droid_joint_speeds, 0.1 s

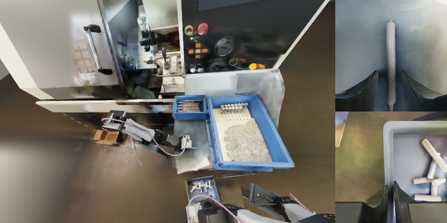R joints 120 101 44 0 4 -7, -163 -86 -12, -21 50 -84, 82 56 13, 7. L joints -78 77 18 19 -7 -5, 79 110 19, 28 -71 -64, -94 -35 -2, 34. Camera -51 -5 805, 37 39 -84, 43 -88 -22

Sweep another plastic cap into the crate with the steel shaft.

[-0.04, -0.45, 0.24, -0.59, 0.00, 0.39, 1.00, -0.02, -0.46, 0.29, -0.79, -0.02, -0.02, 0.60]
